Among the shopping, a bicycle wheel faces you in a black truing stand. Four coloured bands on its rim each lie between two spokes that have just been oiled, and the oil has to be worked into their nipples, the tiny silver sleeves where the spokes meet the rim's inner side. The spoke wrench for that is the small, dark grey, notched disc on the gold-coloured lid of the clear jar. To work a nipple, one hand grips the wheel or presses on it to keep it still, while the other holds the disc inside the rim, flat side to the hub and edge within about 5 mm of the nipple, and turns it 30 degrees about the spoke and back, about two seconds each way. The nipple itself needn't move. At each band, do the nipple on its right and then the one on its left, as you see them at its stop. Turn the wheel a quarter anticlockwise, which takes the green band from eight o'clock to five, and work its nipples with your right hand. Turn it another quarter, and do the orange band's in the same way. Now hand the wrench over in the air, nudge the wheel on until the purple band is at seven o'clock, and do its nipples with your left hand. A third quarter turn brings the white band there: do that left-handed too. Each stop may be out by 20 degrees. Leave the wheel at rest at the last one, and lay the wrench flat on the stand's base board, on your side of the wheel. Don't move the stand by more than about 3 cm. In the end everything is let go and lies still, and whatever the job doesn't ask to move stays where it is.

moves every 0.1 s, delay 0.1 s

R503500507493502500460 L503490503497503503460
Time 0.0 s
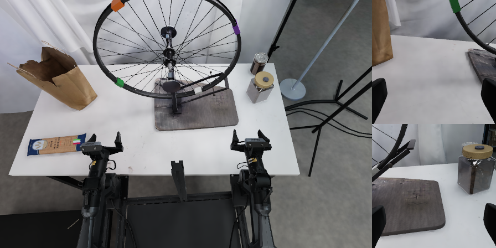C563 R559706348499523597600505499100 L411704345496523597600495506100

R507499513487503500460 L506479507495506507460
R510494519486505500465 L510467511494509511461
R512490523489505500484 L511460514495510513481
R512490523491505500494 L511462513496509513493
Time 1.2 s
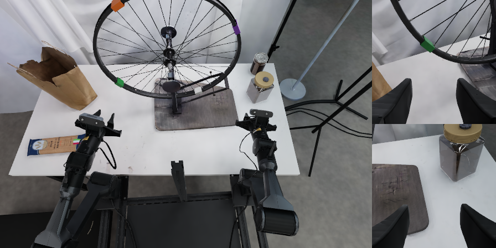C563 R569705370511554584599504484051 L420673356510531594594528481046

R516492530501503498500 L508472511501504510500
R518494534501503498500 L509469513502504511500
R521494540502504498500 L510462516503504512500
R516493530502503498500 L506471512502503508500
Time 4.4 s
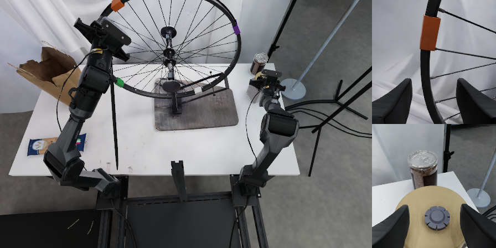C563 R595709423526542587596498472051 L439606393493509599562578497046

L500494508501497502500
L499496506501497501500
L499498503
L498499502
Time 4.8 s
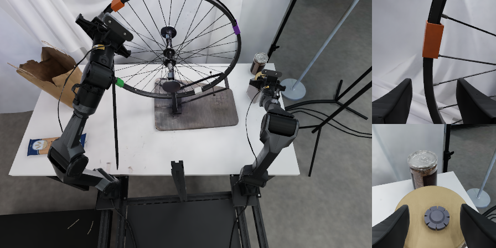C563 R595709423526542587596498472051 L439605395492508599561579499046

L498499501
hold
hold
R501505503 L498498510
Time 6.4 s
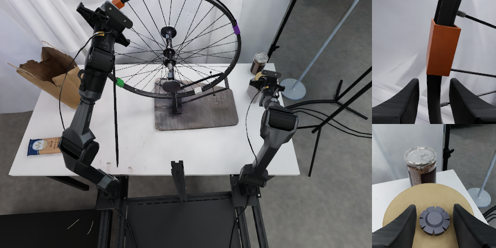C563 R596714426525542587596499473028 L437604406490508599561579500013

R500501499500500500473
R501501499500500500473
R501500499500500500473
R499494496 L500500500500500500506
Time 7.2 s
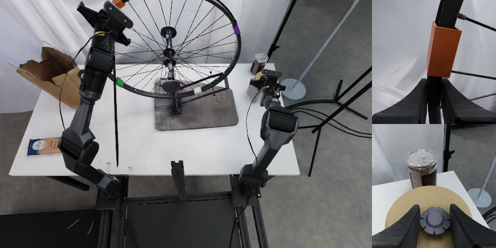C563 R596711425525542587596499473028 L438604406491507599561579500013

R498490493
R498490493
R498490493
R498490493
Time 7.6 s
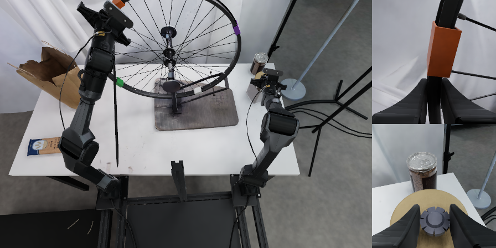C563 R596708424525542587596499473028 L438604406491507599561579500013

R498493494
R498495495
R499497496
R499498497
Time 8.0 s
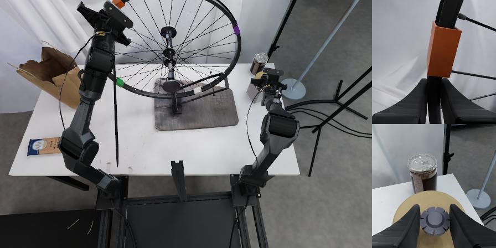C563 R595707423525542587596499473028 L438604406491507599561579500013

R499498497
R499497497
R499498498
R499499499
hold
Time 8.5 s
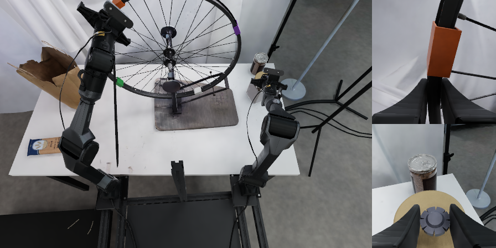C563 R595706422525542587596499473028 L438604406491507599561579500013

hold
R493496491501500499490 L491508500500499496500
R487492482503500498490 L483515499500499491500
R477489476505498496490 L477523499499499487500
R470486476507497495490 L474527499499499485500
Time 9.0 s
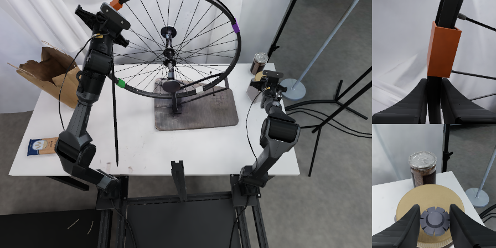C563 R592705417525542587596498473028 L434607406491507599567575501013

R467485476507497495490 L474529499499499484500
R478488485505498496490 L482521500499499488500
R477490487505497496490 L484522500498499489500
R472491486505496495490 L483525500499499488500
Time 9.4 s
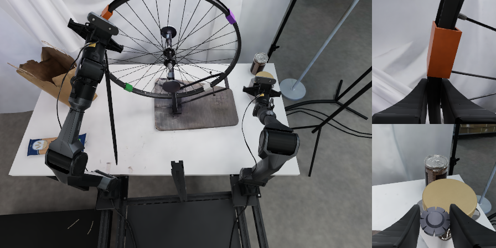C563 R583702410524536590597495477028 L427614405491509599577564501013

R464491483506495494490 L480530500499499485500
R474492488505497495490 L485524500499500488500
R474492488505496495490 L486526500498500488500
R470493488504495494490 L486528500498500488500
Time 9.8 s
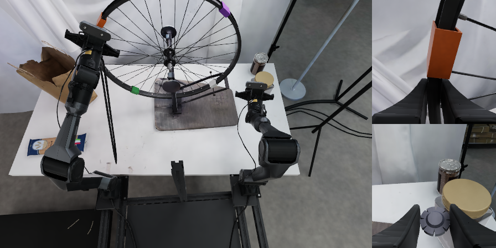C563 R573700405520531593598491482028 L421622405491511599585553502013

R463493486505494493490 L485532500498500485500
R473495490504496494490 L489526500499499489500
R473496490503496494490 L489528501498499488500
R469496490503495493490 L490531501499500487500
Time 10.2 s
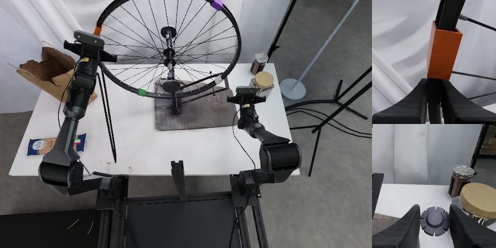C563 R562699400515526595598485489028 L417630405492513599591541502013

R462496488503493492490 L490534501499501486500
R473497491503496494490 L493527501499500489500
R473497492502496493490 L494528501498500489500
R468498493502495492490 L495531501498501487500
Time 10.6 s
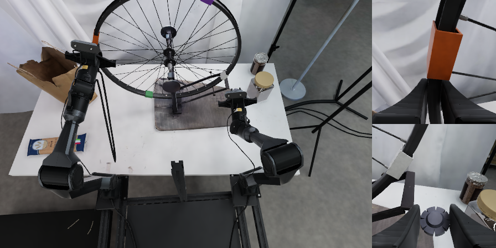C563 R550698397509523597598478496028 L413638405493515599596529502013

R461500492502494490490 L495536501499501486500
R472501494501496493490 L496529501499501489500
R472504496500497492490 L498530501498501488500
R468506498499498490490 L500531501499501488500
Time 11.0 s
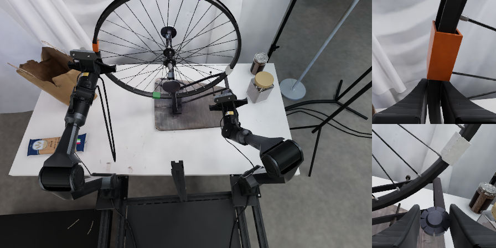C563 R539697394503521598595470503028 L411648405495517599599515502013

R460506499500497489490 L500535502499501486500
R471504500500498491490 L501528501499501489500
R472507505500501491490 L502530502499501489500
R468510509499503489490 L503533502499501487500
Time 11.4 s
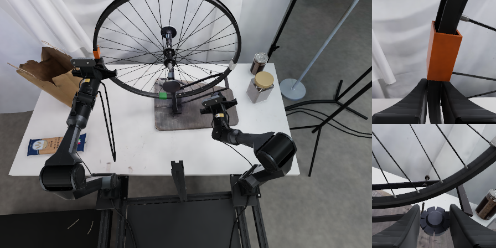C563 R528699393501521598592461507028 L410656405498517598600503502013

R462513511499503487490 L505538502499501485500
R473510508499503490490 L504529502498501489500
R484514514499507490490 L506532502498501488500
R490518522498512489490 L508536502499501485500
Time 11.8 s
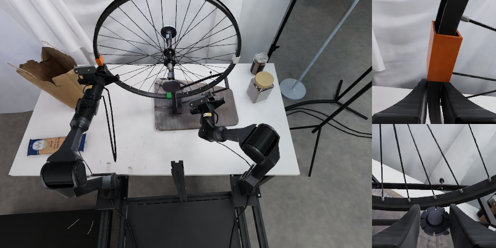C563 R518703396506521597587451505028 L411666405501519598599488502013

R493519523498512489490 L509535502499502486500
R500519523498514490490 L512539503499502484500
R508519524498516490490 L514541503498502483500
R509516521498515492490 L514536503499502485500
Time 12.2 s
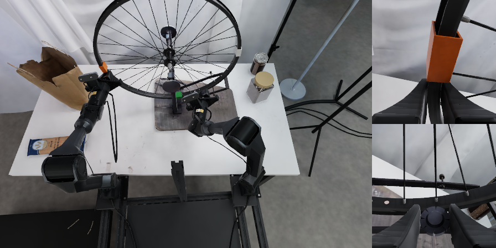C563 R516709404522522595581442494028 L413678406505519598596471501013

R509511513498510494490 L517536503499502484500
R506506505499506497490 L520537503499503483500
R503503502500503498490 L518532503500503485500
R501503502 L521531503500503485500
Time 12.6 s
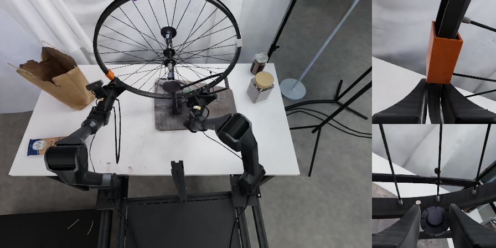C563 R519711407531522593578438489028 L418690407510520597589454500013

R501503501 L522528503500503486500
R501503501 L521525503501502487500
R501502501 L516517502501502491500
L514512502501502493500
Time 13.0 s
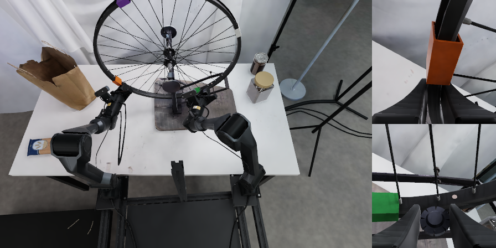C563 R519712407532522592577437488028 L423699407514519597580441500013

L513510502501502494500
L513509502502501494500
L512508502502501495500
L510506501502501496500
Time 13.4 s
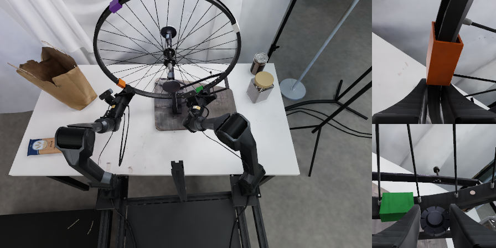C563 R519712407532522592577437488028 L427704408516518597576435500013

L508504501502501497500
L508503501502501497500
L508504501502502497500
L508503501502501497500
